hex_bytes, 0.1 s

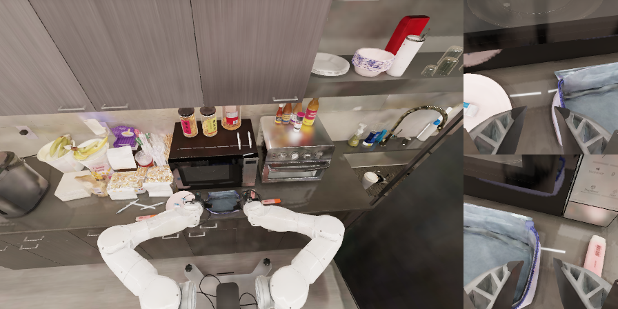R 51 1056 600, -22 69 69, 94 -4 33, 30. L -186 1049 592, 2 71 70, 100 4 -8, 28. Camera 1129, -1 74 67, 100 1 0

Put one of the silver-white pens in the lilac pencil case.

7828797BB8EA7B46EF9B77896E17FB7697D28FA9CB
